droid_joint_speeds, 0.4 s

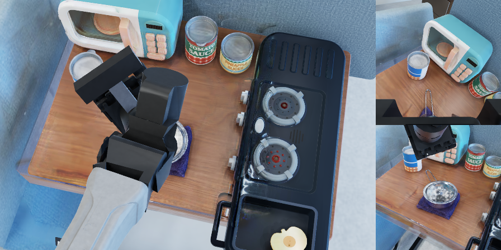R joints -7 66 45 -21 -33 -43, 321 28 154, 69 46 -56, 67 -70 25, 39. Camera 8 -120 859, 38 9 -92, 22 -98 0

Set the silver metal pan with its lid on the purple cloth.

[-0.02, 0.01, 0.01, -0.01, -0.02, -0.02, 0.48]
